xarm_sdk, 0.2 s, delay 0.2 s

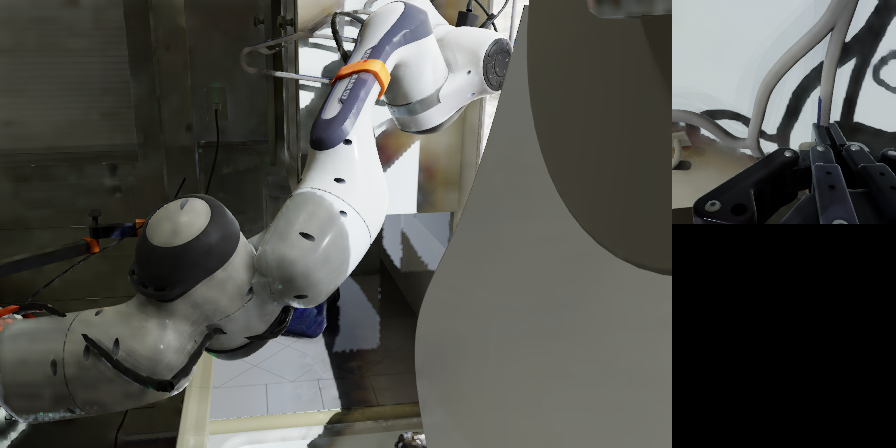R 624 409 682, -23 97 7, -19 3 -98, 6. Camera 291 -663 693, 23 92 -30, 97 -25 0
arm.set_servo_cartesian([623.8, 409.0, 681.8, -85.9, 10.0, 14.2])
arm.set_gripper_position(60)

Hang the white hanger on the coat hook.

arm.set_servo_cartesian([624.1, 407.6, 672.5, -86.1, 10.3, 14.7])
arm.set_gripper_position(3)
